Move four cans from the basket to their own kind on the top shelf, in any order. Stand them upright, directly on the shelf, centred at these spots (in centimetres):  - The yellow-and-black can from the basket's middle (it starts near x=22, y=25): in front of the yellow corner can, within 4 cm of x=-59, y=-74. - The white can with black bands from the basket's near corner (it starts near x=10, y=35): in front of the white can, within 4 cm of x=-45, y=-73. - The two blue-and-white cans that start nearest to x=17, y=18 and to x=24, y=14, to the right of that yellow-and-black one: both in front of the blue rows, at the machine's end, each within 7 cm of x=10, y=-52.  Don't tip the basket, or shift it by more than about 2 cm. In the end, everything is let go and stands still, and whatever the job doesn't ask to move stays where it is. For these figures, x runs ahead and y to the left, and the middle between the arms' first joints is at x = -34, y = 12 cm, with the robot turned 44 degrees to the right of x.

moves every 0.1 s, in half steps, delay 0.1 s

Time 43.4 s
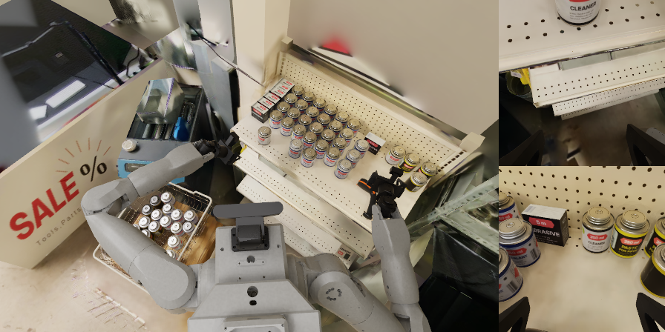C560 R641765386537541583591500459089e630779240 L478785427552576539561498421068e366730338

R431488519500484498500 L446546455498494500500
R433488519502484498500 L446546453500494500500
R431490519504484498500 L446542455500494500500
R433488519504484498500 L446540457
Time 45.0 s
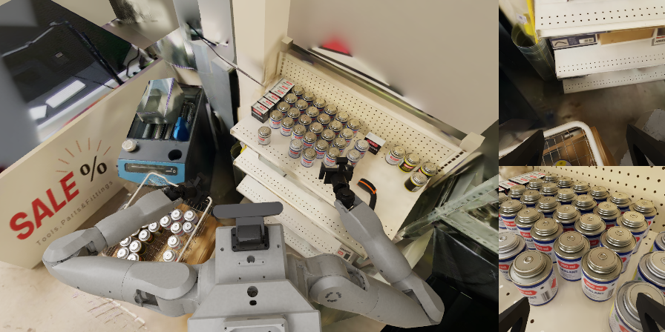C560 R585763403499534594600501501089e642772263 L439816393548575546571499429068e345736293

R439488527506486498500 L448534458
R441488527506486498500 L448538456500496500500
R441490529506486498500 L446540455500494500500
R441490529504486498500 L446540455500494502500
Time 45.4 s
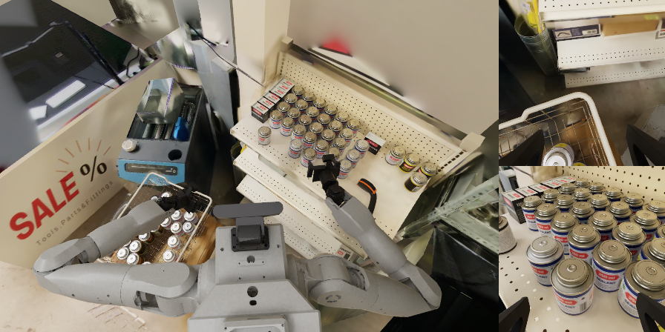C560 R571763407488532594599501512089e643772273 L430823385547574548572499431068e343733284

R440488531506486498500 L446540455500494502500
R440486533506484498500e479526555 L448538456
R438490531504486500500e471536555 L446540455500494500500
R438490531504490502500 L444540457500494500500
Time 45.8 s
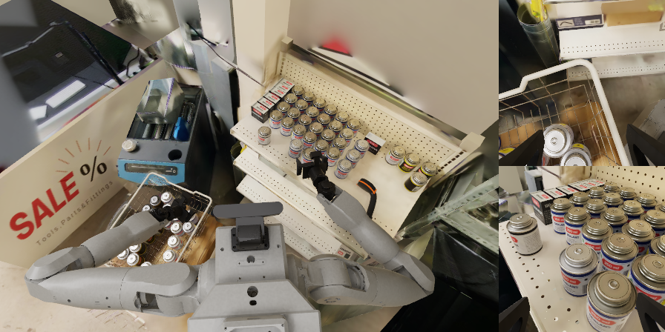C560 R559763412478530593597500523089e640775284 L421830376546574550574500433068e341730277

R436492531504494500500 L444540455498494502500
R440490533 L444538455500494502500
R438490531 L446538455
R434490531 L446540455500494500500
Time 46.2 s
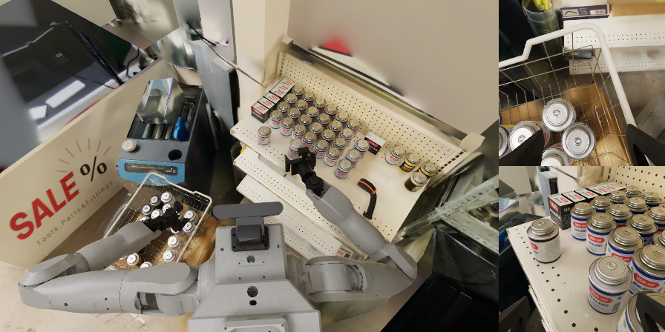C560 R546764417476530592597499526089e631784295 L411837368544573552576500435068e341727271

R436492531 L446542457498494500500
R438496533 L448542458500494502500
R444502537 L448542458
R446508542500502502500 L450544458500496500500
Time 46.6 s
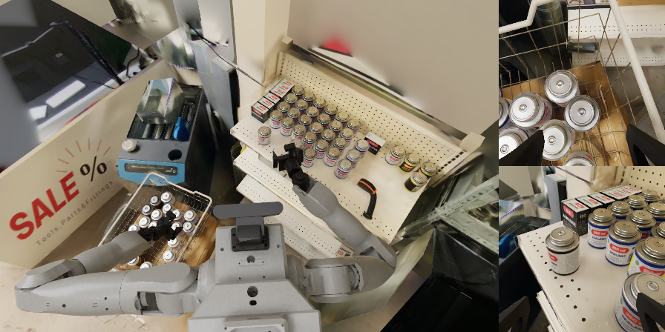C560 R534764422475529592597499526089e621791304 L403844361543573553578500437068e340725268

R454516548496502500500 L450548460
R458522550494500500500 L454552462
R478510533 L473532477
R489512530496500500500 L487534485
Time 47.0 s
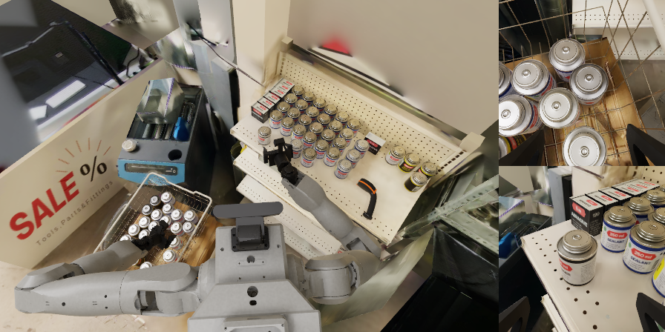C560 R525769431476532592597500525089e611795313 L393853353541573554579500439068e341726266

R491520532492500498500 L490538492
R488524535492502498500 L488544489
R489512522 L492528490
R493510516498500500500e503488518 L498522496
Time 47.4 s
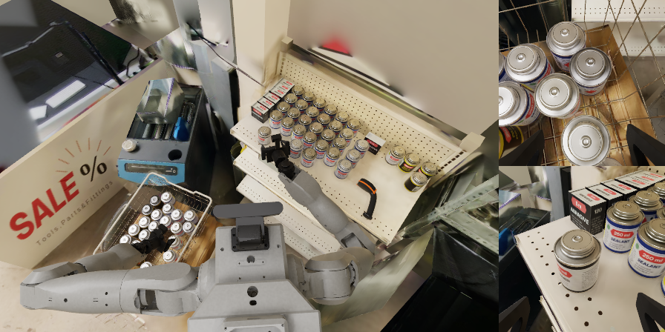C560 R523772437476536590597500525089e607795318 L391861350542573553579500439068e341729269

R495514516496500498500e507484518 L500522502
R503510520 L500524502e504524498
R507504518498502498500 L502520500e504522494
R501508514 L498524492e504522494
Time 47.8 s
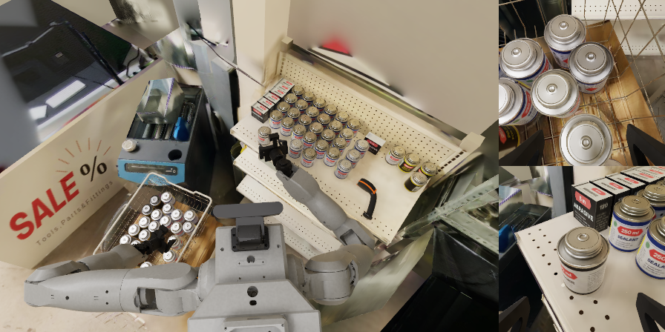C560 R522775440477539589597500525089e607794321 L391862353542572555579501439068e341731270

R499510512496500498500 L497534482e504522494
R495508512e503488516 L499538478e504524498
R493508512496500500500e507486516 L501538480e504524500
R502504508 L503528484
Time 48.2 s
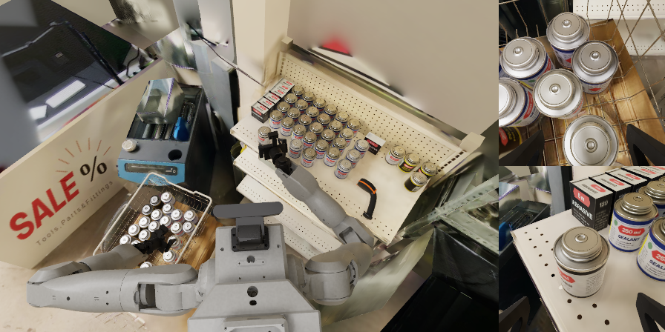C560 R520777441476541588597500526089e606793323 L390865352542573555579501439068e342733270

R512498509 L503516486
R508500504 L500506494
R504502502
R504502500
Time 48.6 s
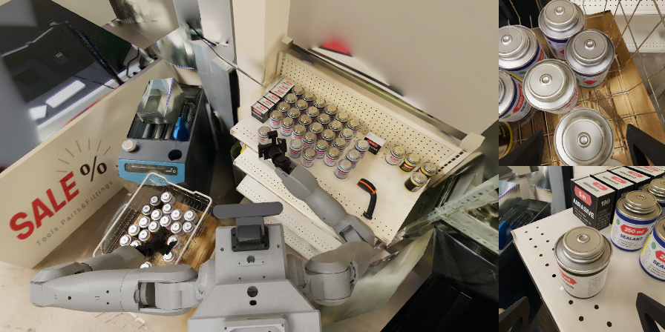C560 R521777442477541588597500525089e606792325 L391868350542573554579500439068e342736270

R504502500
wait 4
R495510524 L500512500500498502500
R486520547 L500524500
R488512537 L502520500
R483504531 L504520500
R482506533 L500520500
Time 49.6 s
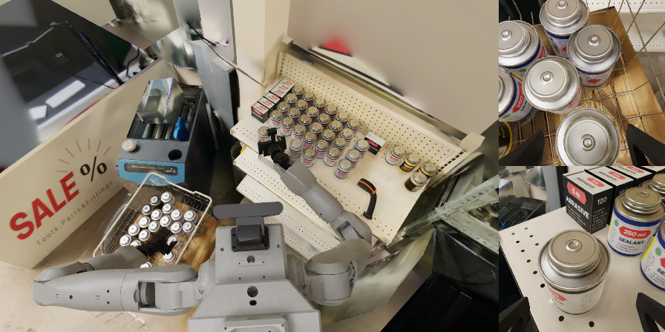C560 R521781449478542588597499524089e604792327 L391871351541573554580501439068e343738271

R486510537 L498522498
R487502521e497490518 L502514496
R489502518e501488516 L504510496
R491502518 L502510498
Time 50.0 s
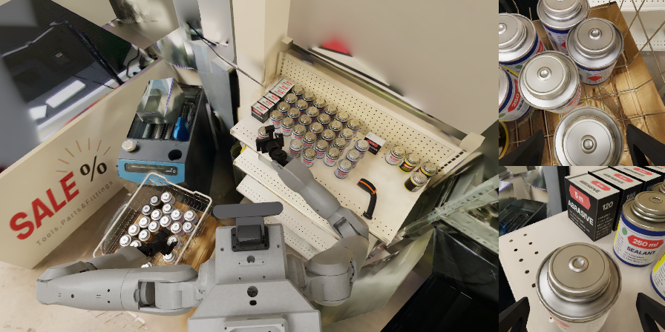C560 R517783454477542588597500525089e602791331 L391874351541573554580501439068e343740272

R497504520 L500512498
R493502518 L500510498
R489500514 L502510498
R487502511 L502510498
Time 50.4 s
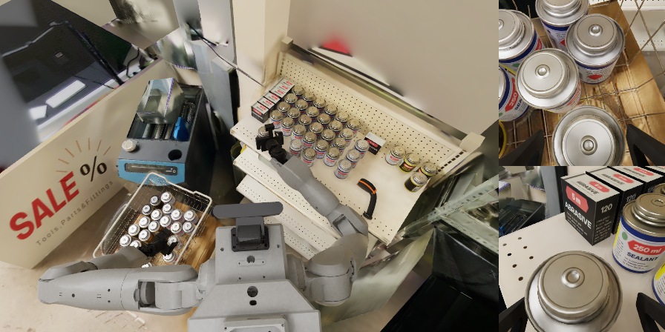C560 R518784458478542588597499524089e601789333 L390875351541573554580501439068e344741272

R489504512 L502510498
R491502512 L500508496
R492498506 L500504496
R492496502
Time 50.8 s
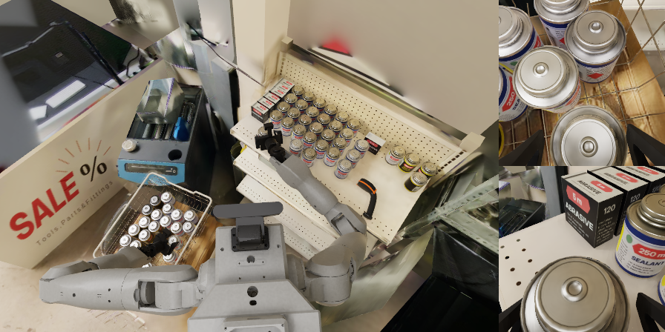C560 R518785460478542588597499524089e600789334 L391877351541573554580501439068e344742273

R492498500
R492498500
R494498500
hold
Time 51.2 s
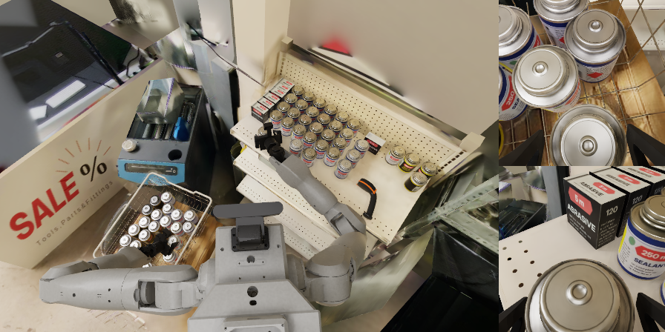C560 R517784460478542588597500525089e600789334 L391877351541573554580501439068e344742273

hold
hold
hold
R500502500502500500460 L500500500500500500460
R500500500502500500460 L500500500500500500460
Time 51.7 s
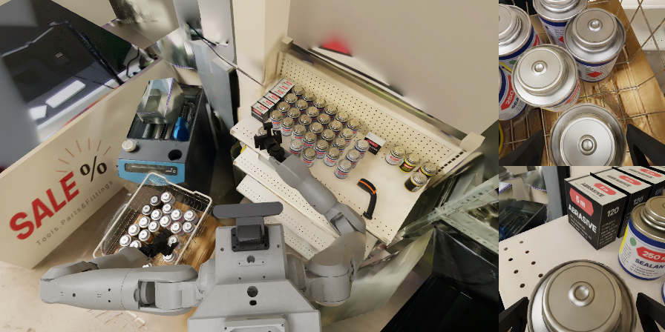C560 R517784460477541588597500525082e599789335 L391877351541573554580501439060e344742273

R500502498500500500460 L500500500500500500460
R502502498500500500460 L500500500500500500460
R502500500500500500460 L500500500500500500460
R502500500500500500460 L500500502500500500460
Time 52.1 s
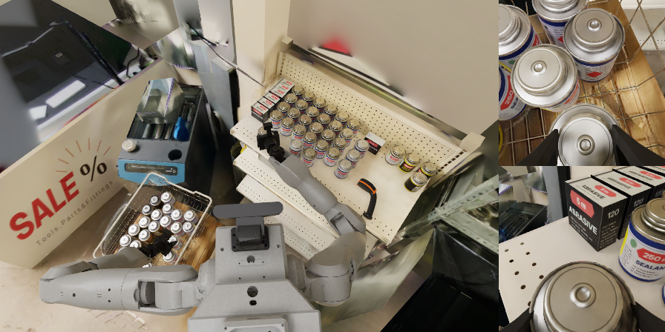C560 R516784460477541589597500525061e599789335 L391877351541573554579501439043e344742272

R500470500 L500470500
R500440500 L500440502
R500422500 L498420502
R498400506506500502490 L489412514
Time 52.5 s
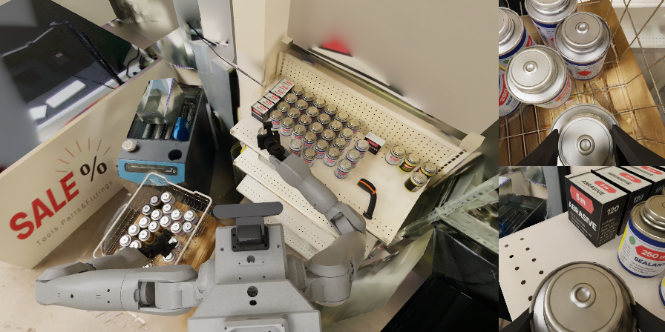C560 R517782459478545587597499525061e599788336 L392872348541575552579499439043e343738271

R498390508508500504490 L491410520
R498392506508500502490 L495412516
R498430504506500502490e505474524 L497444512
R496462504e507482514 L498474510
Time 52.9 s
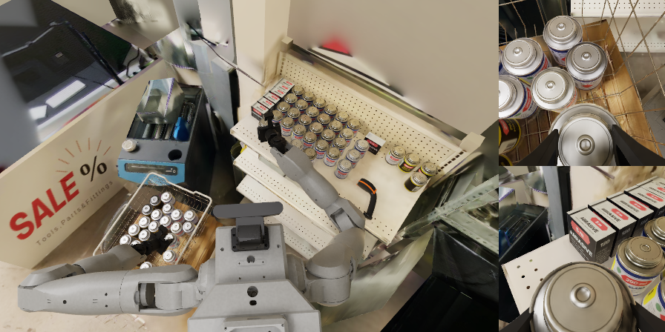C560 R517767460478544587597499525061e598785340 L391857349541575553579500439043e341727267

R502478504 L500492510
R506484502 L504492508
R506482504 L504492510
R504484504 L504492510
R504484502 L502492510
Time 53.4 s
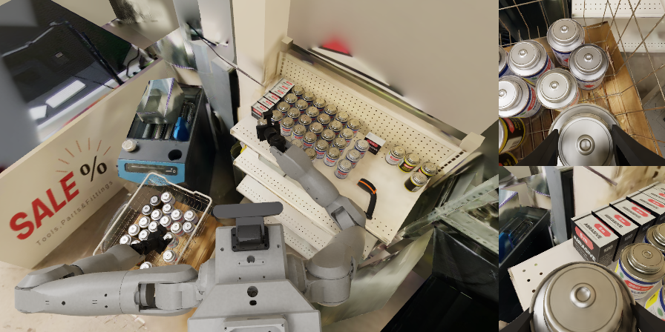C560 R516765460477543587597500526061e599784342 L390856349540575553579500439043e340725266

R502486502 L502494506
R502490502 L502496504
R502496502
hold
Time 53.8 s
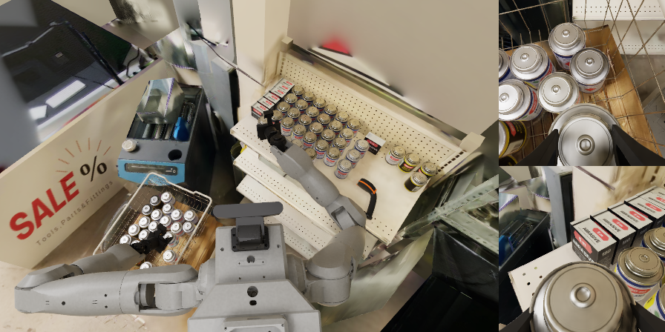C560 R516763460477542588597500525061e600783341 L390855350540574554579501439043e340725266

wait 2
R516484495508500502490 L503474514
R533466489516500505490 L505450530
R551466484516502503490 L512436541500502500490
R557476483514506501490 L516440545502504502490
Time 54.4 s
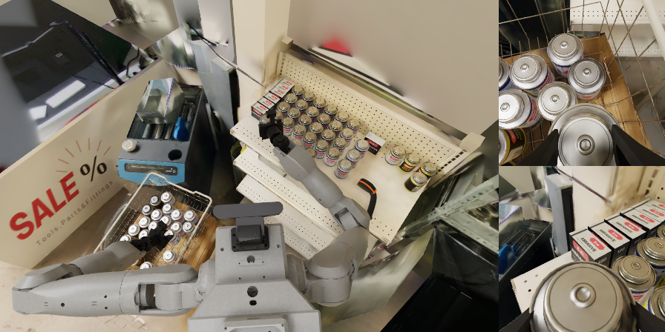C560 R520758459476535591597501526061e603783339 L393850353542574553579499439043e340723265

R555488481512506503490 L532454536
R551494478510506502490e548494462 L545462530500504502490
R553502476508506500490e544496462 L551464530
R557502479506508500490 L550464534500504500490
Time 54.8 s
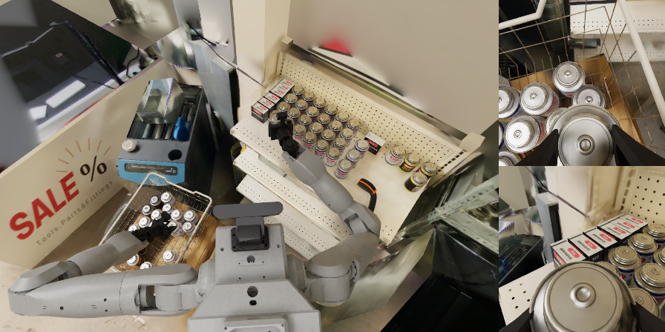C560 R531754456479526594598500522061e612782333 L399840361542574552577501437043e340721266

R559504479502510500490 L552464536
R555510477500508500490 L554466537500504500490
R555510477498508500490 L554466535500506500490
R557510477498508500490e522508459 L554464537
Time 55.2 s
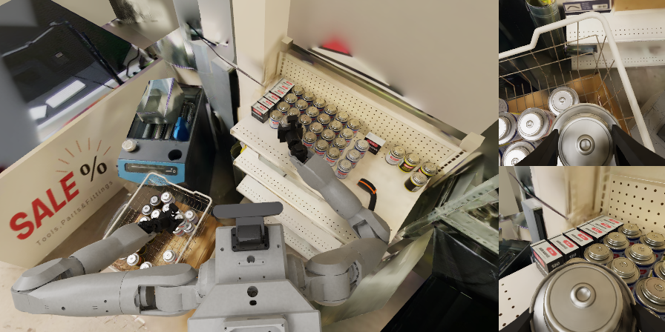C560 R543753451486523596599500515061e619781325 L411832369544575550575501434043e340725269

R557508479498508498490e518510459 L552464536500504502490
R553514476496508498490 L554464537
R549520474494508500490 L556464537502504500490
R555512477496508500490 L556464537502504500490
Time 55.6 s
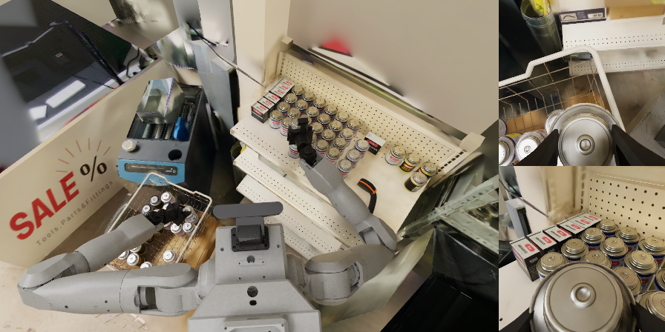C560 R555753447491525597600500509061e624781318 L421825376544575550574501433043e341729274

R559506479496508498490 L554464537500504500490
R559508477496508498490e516504461 L554464537500504500490
R557510477494510498490e512510461 L554462537502506500490
R551516476494508500490 L556464537
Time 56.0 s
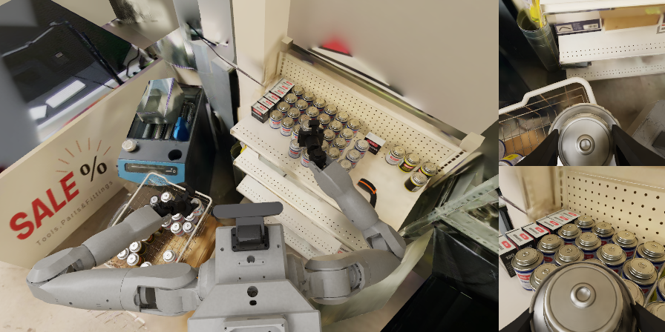C560 R569751443500525597600499500061e629780311 L431818383545575548572501430043e342734280

R543520476492506502490 L556464537500504500490e514544535
R555512477494508500490 L556462537e516546537
R561506479494510498490 L559468533500504500490
R557510477494508498490e514498463 L563480523496506500490
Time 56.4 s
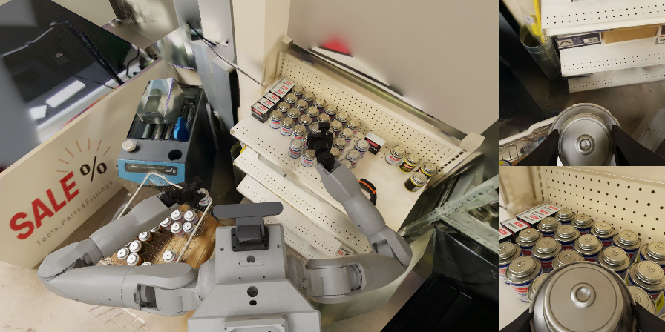C560 R577753439503529596600501497061e632779305 L439810391546574549571503430043e345740286

R553512476492508500490e510502462 L561474527496506500490
R551516476492508500490 L556460541502504500490
R547518476492506500490 L554456545504504500490
R555514477492508500490 L554460541
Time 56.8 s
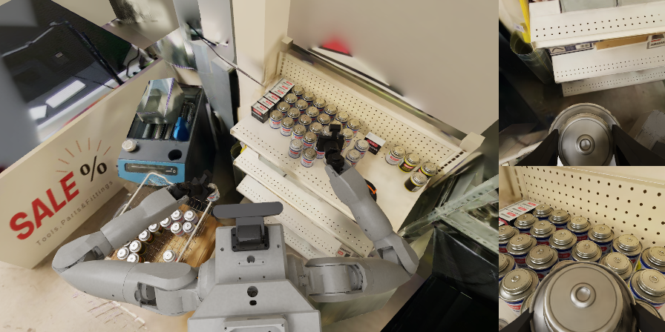C560 R589753435509532594600500490061e636777298 L452804397547575546568502427043e349748297

R557510477492508500490 L554464537500504500490
R553512476490508500490 L556462539502506500490
R553516476490508500490 L556460539
R553514476492508500490 L556460541502504500490
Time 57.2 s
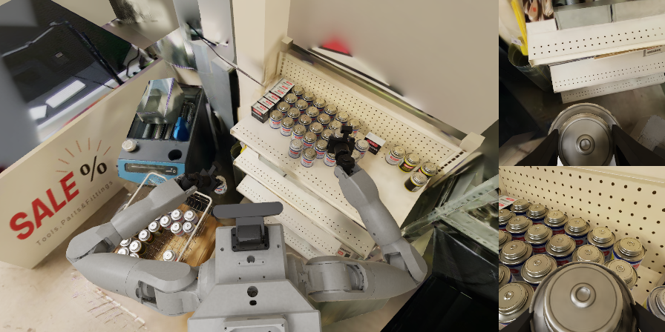C560 R601753430515536592599501484061e640774292 L463797404548575544566502425043e355753308

R553514476490508500490 L556460539e531498570
R553514476490508500490 L556460539500504502490e531486572
R553512476492508500490e522474465 L556454543500506502490e533484574
R557514477494508500490e522472461 L556444553506504502490
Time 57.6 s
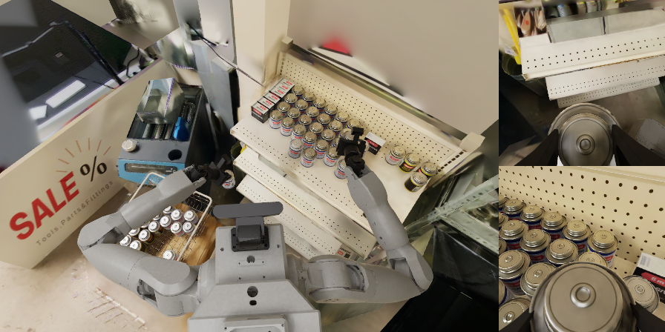C560 R612753426520540589597501478061e642772286 L473792409550577541564500423043e361754320

R557516479494508498490 L558446549506504500490
R557516479496508500490 L556460537e535478566
R555518479496508500490 L557466533498504500490e535468566
R557518477496510500490e508490462 L556454543502504500490e539464568
